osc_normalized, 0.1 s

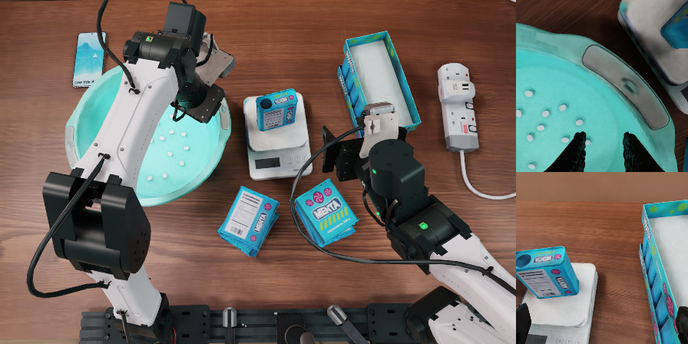R 323 -109 200, 87 22 -45, 19 -98 -10, 88. L 393 154 152, 16 -13 -98, -54 -84 2, 22. Camera 25 43 903, 30 1 -95, -1 -100 -2

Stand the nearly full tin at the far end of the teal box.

[0.033, 0.045, -0.005, -0.022, 0.043, 0.008, -1.00, -0.007, 0.052, -0.025, 0.012, 0.006, -0.016, 0.50]
